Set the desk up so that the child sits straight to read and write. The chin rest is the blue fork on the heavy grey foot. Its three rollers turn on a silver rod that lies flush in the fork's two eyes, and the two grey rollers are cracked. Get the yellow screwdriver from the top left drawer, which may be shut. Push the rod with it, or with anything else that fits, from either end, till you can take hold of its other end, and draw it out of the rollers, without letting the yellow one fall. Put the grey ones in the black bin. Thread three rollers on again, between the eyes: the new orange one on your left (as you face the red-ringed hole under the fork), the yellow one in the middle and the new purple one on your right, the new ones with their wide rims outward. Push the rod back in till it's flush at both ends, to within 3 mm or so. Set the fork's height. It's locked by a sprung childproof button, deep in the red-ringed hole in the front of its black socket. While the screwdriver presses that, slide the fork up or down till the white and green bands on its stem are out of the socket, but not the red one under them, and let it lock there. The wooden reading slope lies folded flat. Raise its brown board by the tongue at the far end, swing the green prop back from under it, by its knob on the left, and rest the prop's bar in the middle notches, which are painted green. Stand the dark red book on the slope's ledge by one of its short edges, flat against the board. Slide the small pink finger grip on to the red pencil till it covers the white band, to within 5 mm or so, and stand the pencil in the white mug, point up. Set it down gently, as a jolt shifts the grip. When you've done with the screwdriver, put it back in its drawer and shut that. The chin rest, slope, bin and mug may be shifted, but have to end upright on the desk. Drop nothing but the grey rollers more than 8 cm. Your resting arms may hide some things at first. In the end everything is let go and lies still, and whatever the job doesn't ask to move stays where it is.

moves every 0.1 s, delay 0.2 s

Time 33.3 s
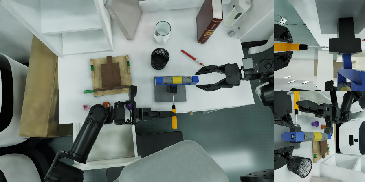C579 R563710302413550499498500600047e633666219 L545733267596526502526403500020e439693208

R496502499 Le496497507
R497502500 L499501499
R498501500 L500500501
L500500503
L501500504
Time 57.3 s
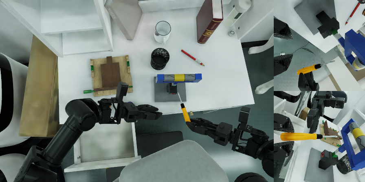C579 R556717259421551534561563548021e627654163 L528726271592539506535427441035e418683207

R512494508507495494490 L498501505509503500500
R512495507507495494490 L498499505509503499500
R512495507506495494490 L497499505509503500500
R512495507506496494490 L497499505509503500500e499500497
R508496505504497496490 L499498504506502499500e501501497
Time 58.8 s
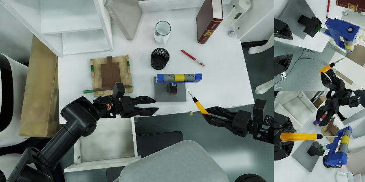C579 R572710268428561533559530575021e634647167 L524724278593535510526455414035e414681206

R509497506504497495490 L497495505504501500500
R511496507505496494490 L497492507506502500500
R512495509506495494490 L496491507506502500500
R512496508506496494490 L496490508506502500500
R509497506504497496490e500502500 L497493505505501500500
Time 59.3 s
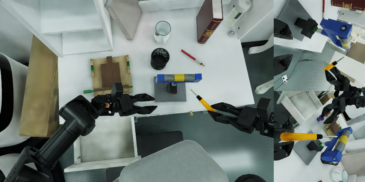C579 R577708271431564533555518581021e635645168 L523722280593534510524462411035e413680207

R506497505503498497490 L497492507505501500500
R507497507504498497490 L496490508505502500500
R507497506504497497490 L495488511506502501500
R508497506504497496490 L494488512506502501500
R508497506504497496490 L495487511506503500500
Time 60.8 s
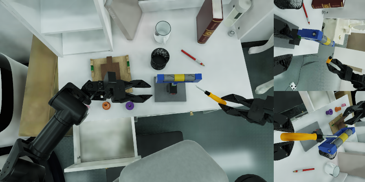C579 R586704279437569536544493589021e637643171 L517708291594533507513484402035e411676214

R506498506503498497490 L496487512505502501500
R504499504502499498490 L498492508503501500500
R505498505503498497490 L498492508503502500500
R507497507504497496490 L497490509504503500500
R509497509504497495490 L497487512505503500500
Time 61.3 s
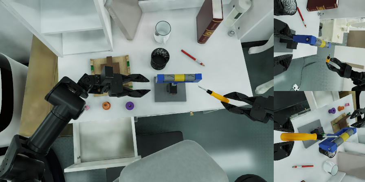C579 R589703281439570537541487590021e638643172 L515703295594534506509491401035e411674217

R509497509505497495490 L498488511504503500500
R508496509505496496490 L498488511504503500500
R508497508504497496490 L498489510504502500500
R509497510505497495490 L501494507503501500500
R510496511506496494490 L504498504
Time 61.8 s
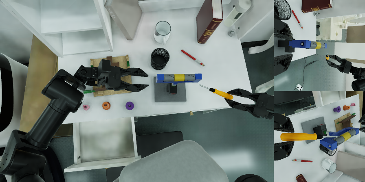C579 R593702284442571539534478591021e639642174 L513698300594534503504497400035e411673222

R511496512506496494490 L506499503501501500500
R510496512506496494490 L506499503
R508498509504497496490 L505499502
R508498510504497496490 L505500501
R509498512505496494490 L506501501
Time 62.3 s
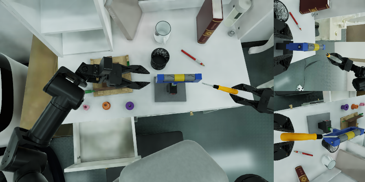C579 R597700289445573542525467591021e640642177 L515697301594534502503499400035e413673224

R509497512506496494490 L507502501
R509497512506496495490e501504506 L506502501
R509498510504497496490 L505502501
R506498510504497496490 L503501501
R505498509504497496490
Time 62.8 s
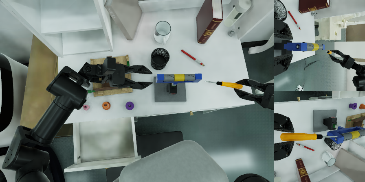C579 R602699295449573545515456589021e642642180 L518698302594534502502499400035e414674225

R505499508503498496490
R506500508503498497490
R504499508503498497490
R505500507503498497490
R503499506503498498490
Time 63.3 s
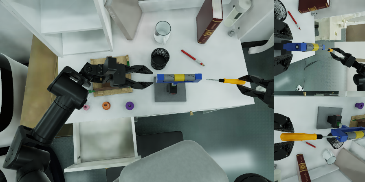C579 R604699298451574547509451587021e642642183 L518698302594534502503500400035e415674225

R504500505502499498490
R503499505502498498490
R502499504
R500500504501499498490
R498500504
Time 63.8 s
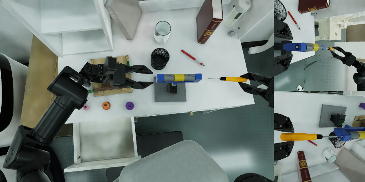C579 R606698301453574548505447585021e643642184 L518698302594534502503500400035e415674225

R496499504502499498490
R496499504502499498490
R496500503502499499490
R497500504502498499490
R497500504502498498490
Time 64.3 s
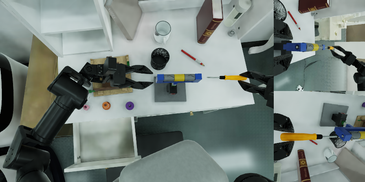C579 R605698302454574549502446584021e644641185 L518698302594534502503500400035e415674225

R498499504
R497499503501499499490
R497499504502499498490
R497500504
R497500502
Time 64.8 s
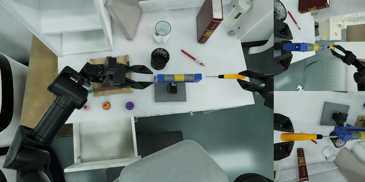C579 R604698304455574550499443582021e644641186 L518698302594534502503500400035e415674225

hold
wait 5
R497500498 L502499500
R494499496 L503499500
R494499495500501499490 L504499499501501500500
R495500497 L504500499
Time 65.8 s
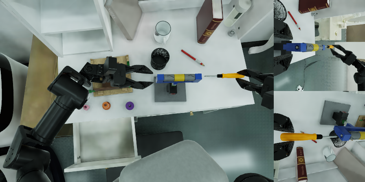C579 R602697304455574551498443582021e644641186 L518698302594534503503499400035e415674225

R494500498 L504499499
R495500499 L503499499
R495501499 L502499499
R495501499 L502499499
R495501499
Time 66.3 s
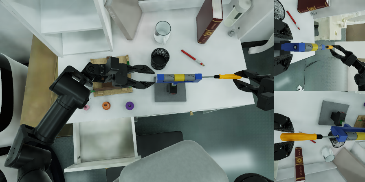C579 R599697303457574552499442582021e644641185 L520698302594534502502500400035e416674226

R495501499
R496501499
R496501499
R496501499
R495500499
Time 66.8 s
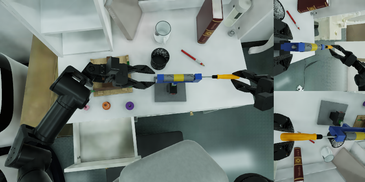C579 R598697303457574552499442582021e644641186 L520698302594534502502500400035e416674226

R495500499
R495501499
R496501499
R496501499
R495501499
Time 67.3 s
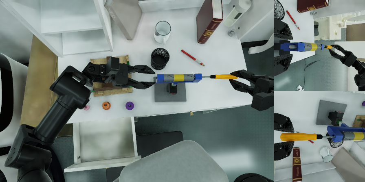C579 R596697303457574552499442582021e644641186 L520697302594534502502500400035e416674226

R497501499
hold
hold
hold
hold
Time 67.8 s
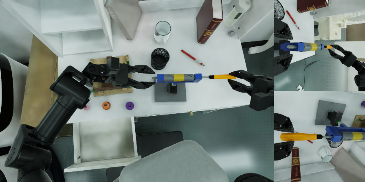C579 R594697303457574551499442582021e644641186 L520697302594534502502500400035e416674226

L500500500500500500465
L500500500500500500465
L500500500500500500475
L500500500500500500492
L500500500500500500492
L500500500500500500492
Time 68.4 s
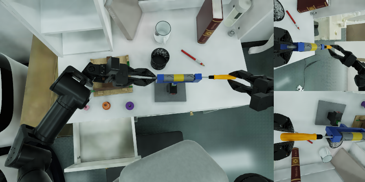C579 R594697303457574551498442582021e644641186 L520697302594534502502500400009e416674226

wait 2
R506500500
R512500500
R516499501
R516499501
R515499501
R506501496497502502490
R497504492494503503490
